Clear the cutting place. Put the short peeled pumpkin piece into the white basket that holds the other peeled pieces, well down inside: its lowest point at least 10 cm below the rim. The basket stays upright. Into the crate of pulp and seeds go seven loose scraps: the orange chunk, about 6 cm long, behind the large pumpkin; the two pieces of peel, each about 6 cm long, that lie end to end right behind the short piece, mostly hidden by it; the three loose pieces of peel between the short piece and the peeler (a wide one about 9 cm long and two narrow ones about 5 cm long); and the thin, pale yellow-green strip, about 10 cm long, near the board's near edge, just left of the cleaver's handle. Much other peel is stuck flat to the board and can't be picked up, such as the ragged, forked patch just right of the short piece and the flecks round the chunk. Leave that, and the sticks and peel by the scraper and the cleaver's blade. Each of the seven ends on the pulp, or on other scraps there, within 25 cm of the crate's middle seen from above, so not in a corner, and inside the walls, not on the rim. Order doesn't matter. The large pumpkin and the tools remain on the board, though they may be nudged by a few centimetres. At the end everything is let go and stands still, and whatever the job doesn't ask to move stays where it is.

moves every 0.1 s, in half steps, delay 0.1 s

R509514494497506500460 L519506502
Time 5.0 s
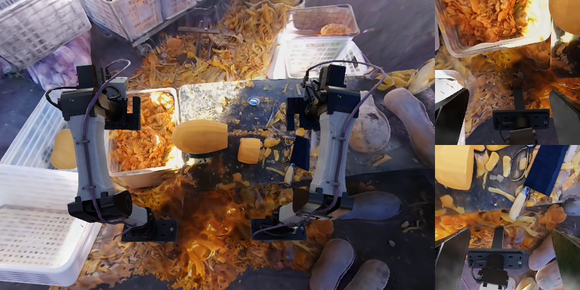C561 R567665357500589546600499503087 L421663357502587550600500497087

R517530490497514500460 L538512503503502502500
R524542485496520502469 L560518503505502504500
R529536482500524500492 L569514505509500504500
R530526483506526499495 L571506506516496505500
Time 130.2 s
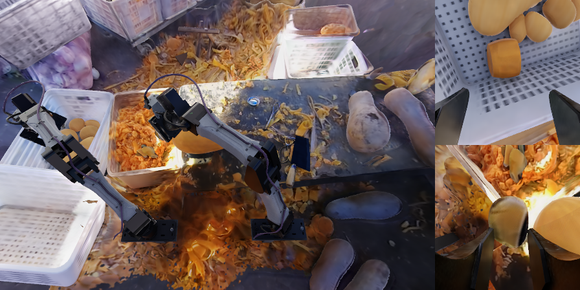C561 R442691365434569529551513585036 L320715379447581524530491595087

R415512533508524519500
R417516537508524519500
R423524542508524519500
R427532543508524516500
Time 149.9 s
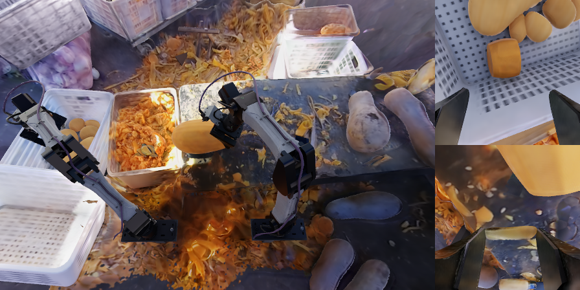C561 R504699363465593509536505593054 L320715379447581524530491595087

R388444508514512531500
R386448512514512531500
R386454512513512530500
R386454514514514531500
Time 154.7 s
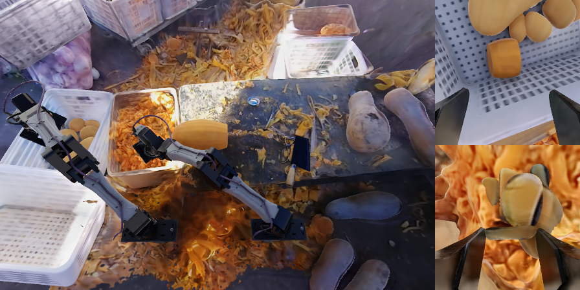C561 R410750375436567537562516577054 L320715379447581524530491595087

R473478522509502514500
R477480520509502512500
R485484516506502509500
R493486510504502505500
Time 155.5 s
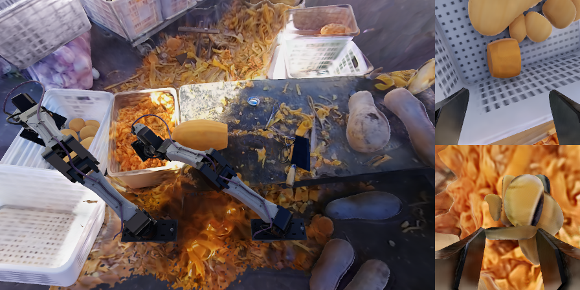C561 R407749378432561540561517577054 L320715379447581524530491595087

R500492503
R502492501
R500494500
R500494500
R498494499
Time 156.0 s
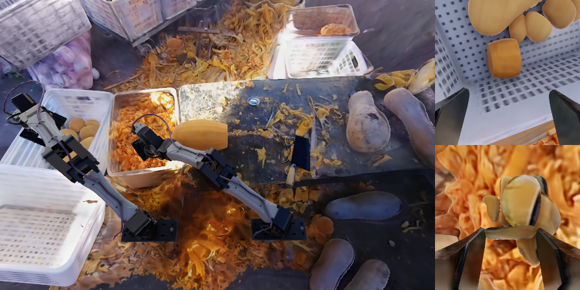C561 R407749378432561541562517577054 L320715379447581524530491595087

R500494497
R500498497
R501500496
R501500496
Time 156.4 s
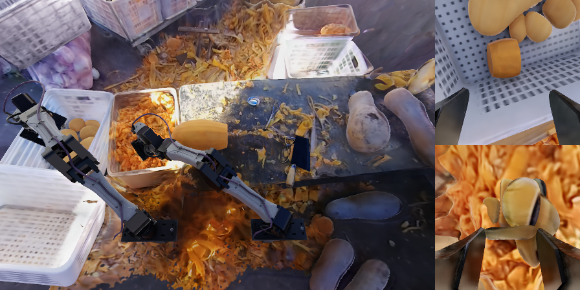C561 R407748378432561541562517577054 L320715379447581524530491595087

R501500496
R501500496
R501500496
hold
R502500497500500500514
R500500497500500500514
R500500497500500500510
hold
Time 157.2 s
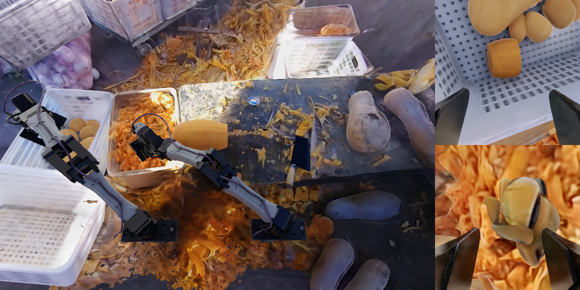C561 R407748378432561541562517577066 L320715379447581524530491595087

hold
hold
R507468500
R512436501
R520390500
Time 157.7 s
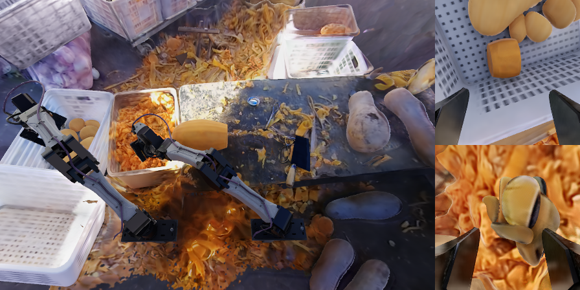C561 R408749378433562540562517577066 L320715379447581524530491595087

R527346501504502505500
R519360504504502508500
R522352507506504512500
R530362503506504509500
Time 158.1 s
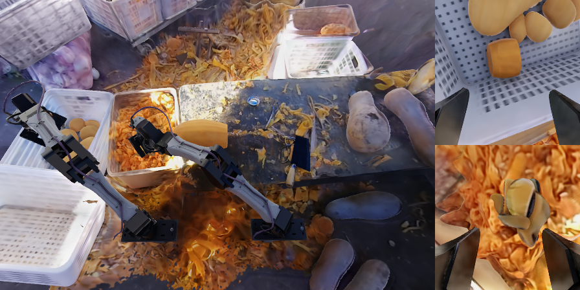C561 R410730378431559542562517576066 L320715379447581524530491595087

R548368496501506506500
R551354499502508507500
R564352508501512508500
R575362517500516507500
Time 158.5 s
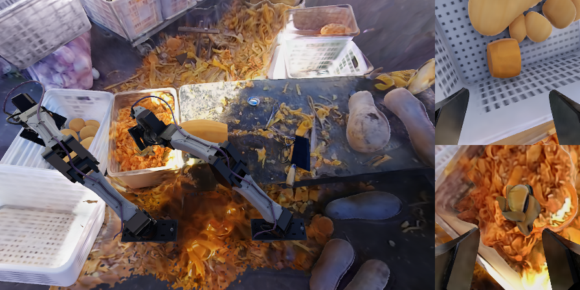C561 R417713378431558544564519575066 L320715379447581524530491595087

R588392524498520503500
R592420527494522501500
R592444527491524498500
R591452526491524498500
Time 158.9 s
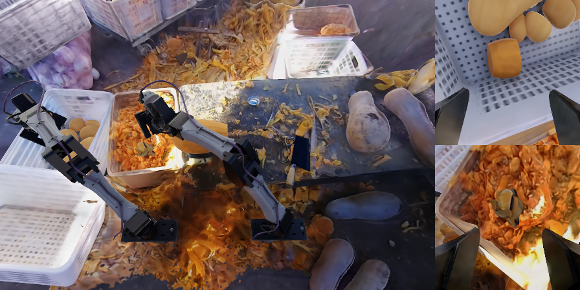C561 R429699383436558550571521567066 L320715379447581524530491595087

R588456526491522498500
R588454526493522500500
R587454528493522500500
R588458526493524500500
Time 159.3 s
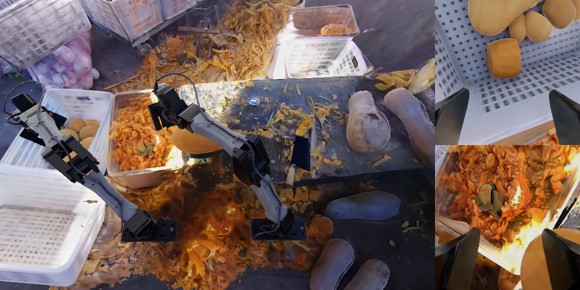C561 R442696388443561555579523557066 L320715379447581524530491595087

R588464526493524500500
R588470526493522500500
R588472526491522498500
R587472528491522498500
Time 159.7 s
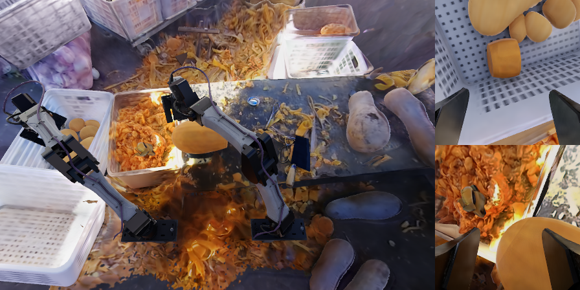C561 R455694394450564558585524546066 L320715379447581524530491595087

R586472525491522498500
R585470524493522500500
R583466526494524498500
R583464526496524499500
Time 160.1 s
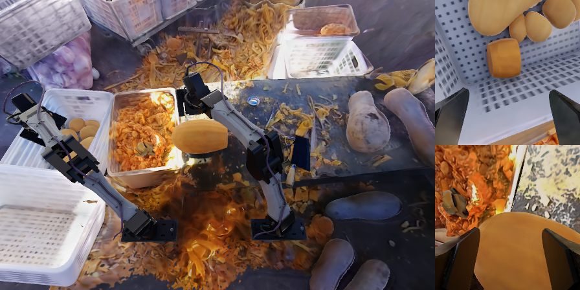C561 R468695400459569560591525534066 L320715379447581524530491595087

R582466527496524499500
R583460530494524501500
R581458532496524502500
R580460533497524500500
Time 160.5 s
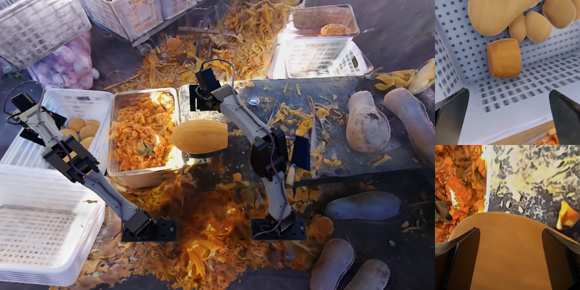C561 R481694406468573561595525520066 L320715379447581524530491595087

R580478530494524498500
R578488529490526497500
R576502532488526496500
R575524534484528495500
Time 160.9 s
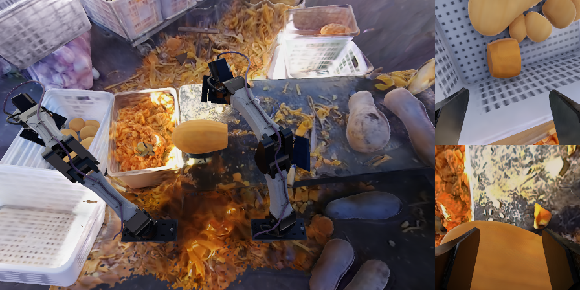C561 R493689412476573564596526507066 L320715379447581524530491595087

R562562527477528490500
R553584520473528489500
R534596511473524489500
R524596505473522489500
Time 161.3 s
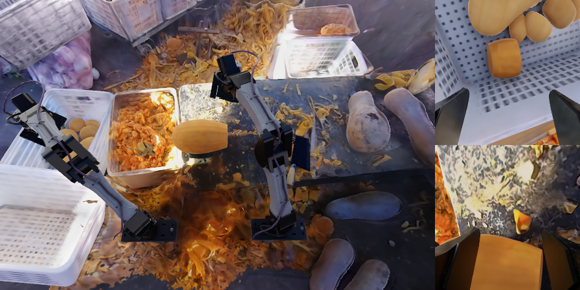C561 R502699416487580558597522492066 L320715379447581524530491595087

R514592501476518489500
R510588500477514490500
R508564496483510492500
R504556495483506492500
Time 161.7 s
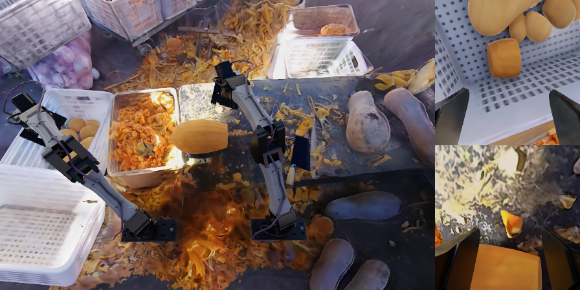C561 R503712416494586550597517483066 L320715379447581524530491595087

R502550494486504492500
R501552496486504492500
R504554491486504492500
R504548491486502492500
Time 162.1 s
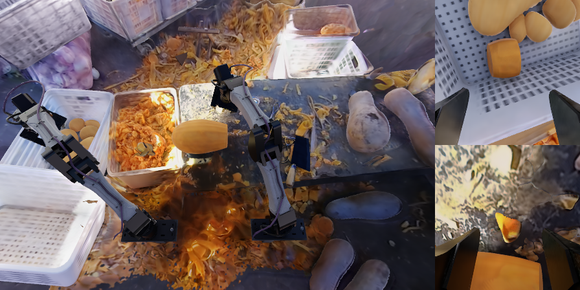C561 R503717417497589546597514480066 L320715379447581524530491595087

R503540490488502493500
R502536491489500494500
R502534491489500494500
R500534490489500494500
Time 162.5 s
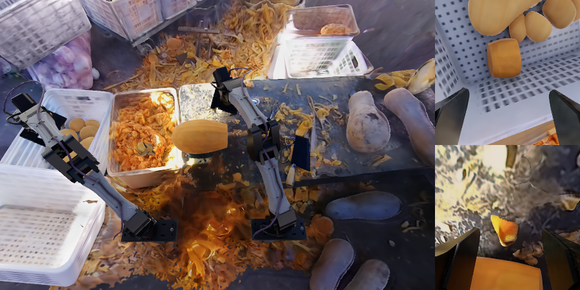C561 R503721416498590544597513479066 L320715379447581524530491595087

R500536490489500494500
R500534490489500494500
R500526490491500496500
R500522490492500494500
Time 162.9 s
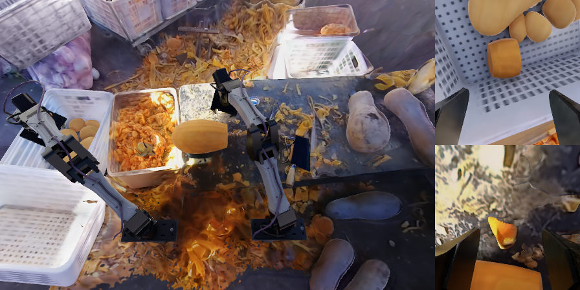C561 R503723416498591542597511479066 L320715379447581524530491595087

R500518490494500495500
R500516490494500495500
R499516492494500495500
R499516492494500495500
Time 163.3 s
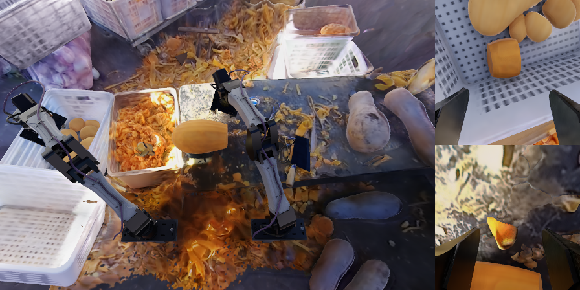C561 R504724416499591541597511478066 L320715379447581524530491595087

R499512492
R499508492
hold
hold
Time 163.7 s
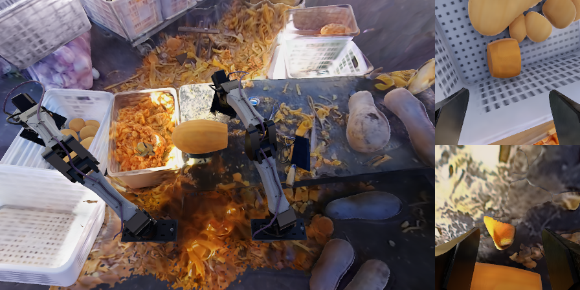C561 R503726415501592539597508478066 L320715379447581524530491595087

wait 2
R494506498500500500495
R486512495497500498495
R480520490
R477528488494500495500
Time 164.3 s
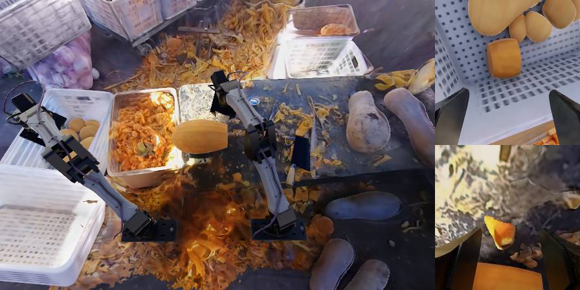C561 R502726415501592539597508478062 L320715379447581524530491595087

R479530482492500494500
R482532484492500494500
R491524486494502495500
R499512492
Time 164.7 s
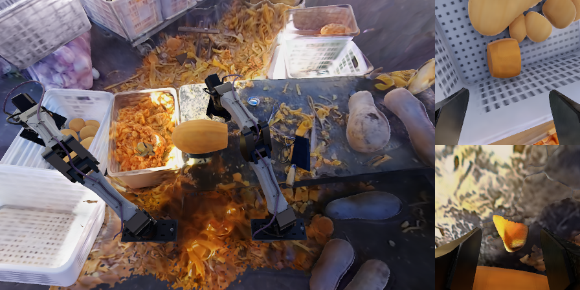C561 R498731413503593536598505479062 L320715379447581524530491595087

R502504497
R504504501
R503504500
R503506500
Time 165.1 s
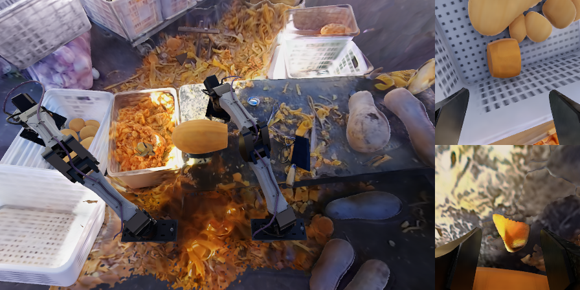C561 R498731412504593536597504478062 L320715379447581524530491595087

R503510500
R502516497
R502520497497500498500
R501524496
R498522499
R498526499
R497530498498500499500
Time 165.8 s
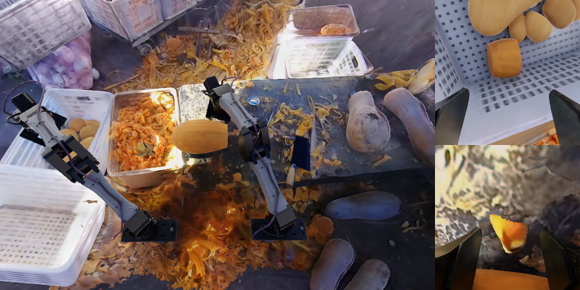C561 R498733411505594534597503478062 L320715379447581524530491595087

R496528502
R495520504
R495520504
R496518502
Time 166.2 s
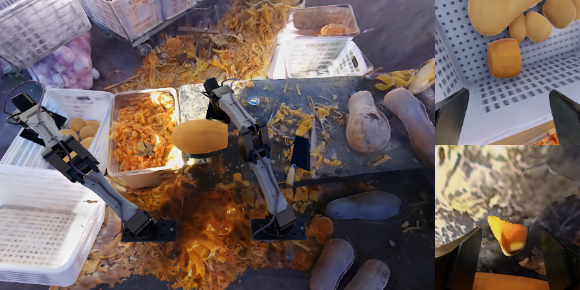C561 R498735411505594533597502478062 L320715379447581524530491595087

R496514505
R496514505
R496514505
R498514503
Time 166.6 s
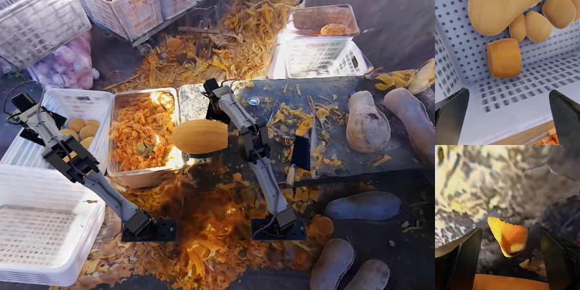C561 R498735411505594534597503478062 L320715379447581524530491595087

R499510502
R499506502
hold
hold
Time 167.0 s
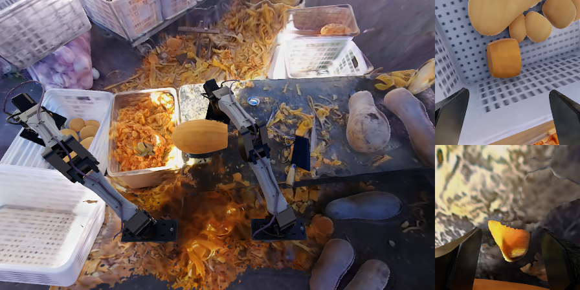C561 R498737412505594534597503478062 L320715379447581524530491595087

R501504498498500499494
R501506498498500499494
R501504498498500499488
R498504499499500502488
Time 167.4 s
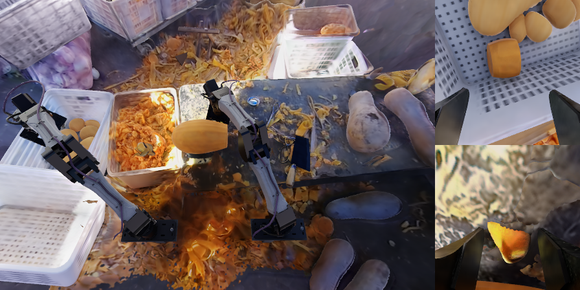C561 R498737412506594534597502478054 L320715379447581524530491595087

R498504499499500502488
R497504498499498502488
R498504496497498500488
R498504496497498500488
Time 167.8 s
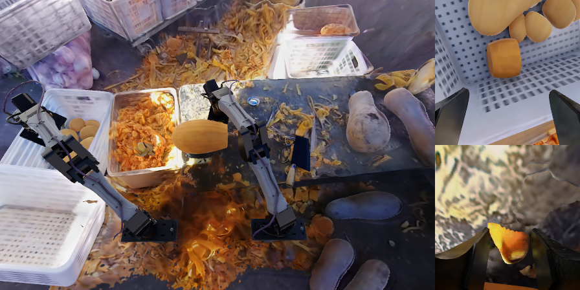C561 R498737412506594534597502477043 L320715379447581524530491595087

R497504498499498502494
R497504498499498502494
R498504496497498500494
R497504498497498500504
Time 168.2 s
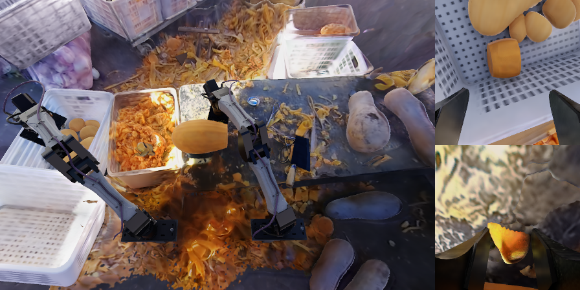C561 R498737412506594535597502477043 L320715379447581524530491595087

R497504498
R507490508500500503500
R517476518
R525458527506500505500
R533442530511498506500
R541416529515500506500
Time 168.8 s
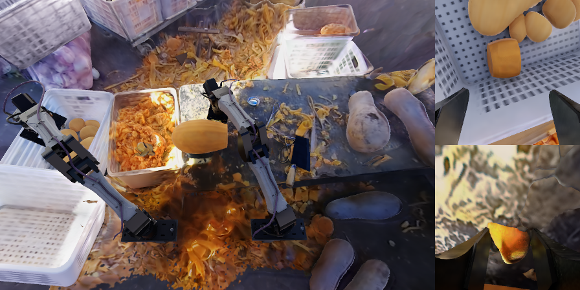C561 R498737414504594535598504479043 L320715379447581524530491595087

R542390534524500508500
R536350532533500513500
R521350528533500513500
R509318532542498517500
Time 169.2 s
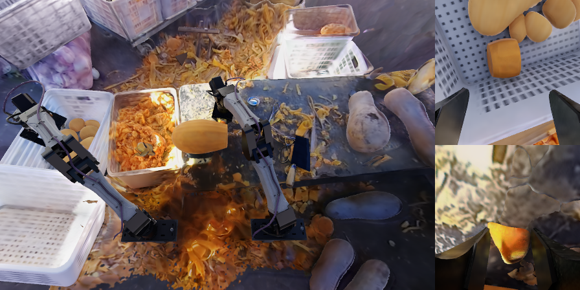C561 R504731415503593538597506478043 L320715379447581524530491595087

R504350528535498514500
R504344515535494514500
R500330507539490515500
R501350506533490513500
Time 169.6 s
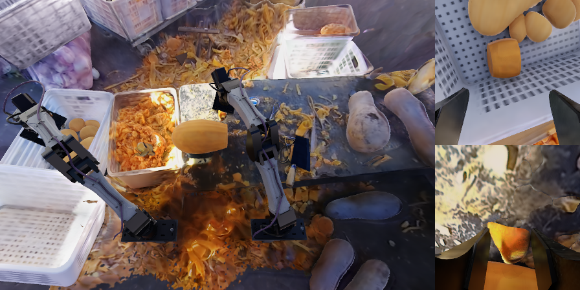C561 R503719416499588547597512481043 L320715379447581524530491595087

R489328502539482515500
R490358507535486514500
R479350494538478513500
R457362480536472512500
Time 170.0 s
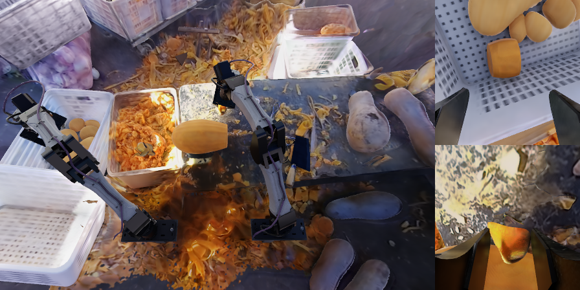C561 R502706416492583555598517488043 L320715379447581524530491595087

R436368469538466513500
R421378465536466515500
R417388467534468515500
R421398472534470515500
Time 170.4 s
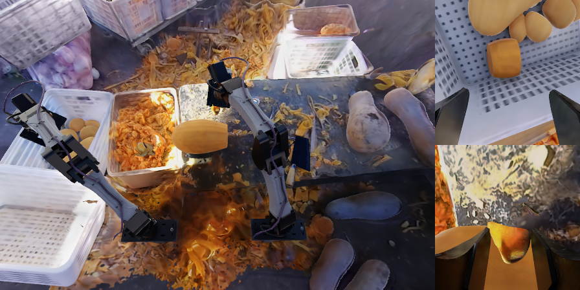C561 R491699409480579558598520505043 L320715379447581524530491595087

R426404472532472514500
R427408470530472513500
R426402472531474516500
R426402472532474517500
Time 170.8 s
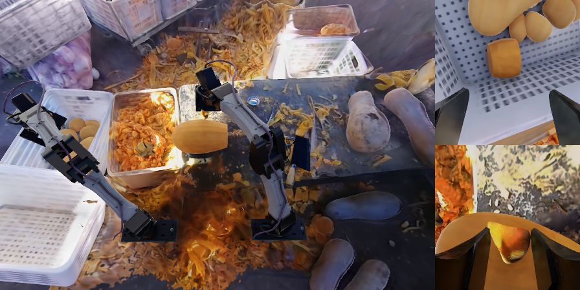C561 R478699404471576558596521520043 L320715379447581524530491595087

R427404470532474517500
R427404470531476519500
R423404469530476517500
R421408468527474518500
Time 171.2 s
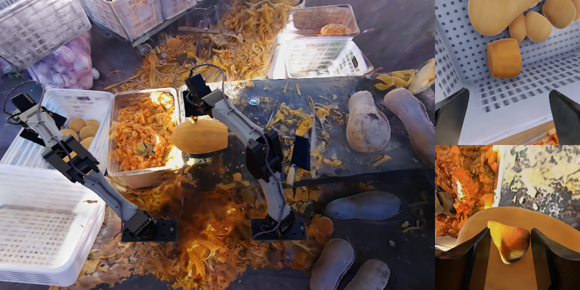C561 R466699398462572558592522533042 L320715379447581524530491595087

R423412469527474518500
R422416474527476518500
R422424476527476518500
R420432477525476517500
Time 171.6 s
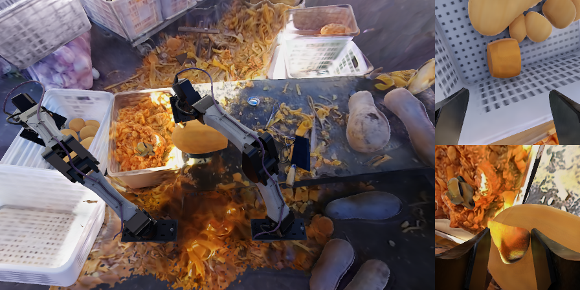C561 R455697390453569556586522545042 L320715379447581524530491595087

R417442480525476517500
R415454483524476515500
R414460485521478516500
R414462488521478516500
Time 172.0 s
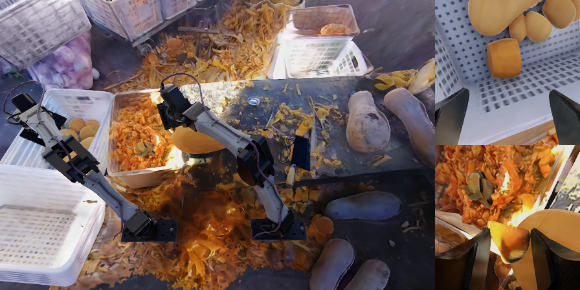C561 R443699384446566552580521556042 L320715379447581524530491595087

R414458488522478517500
R414462490522478517500
R416466492520478517500
R418474496518480516500
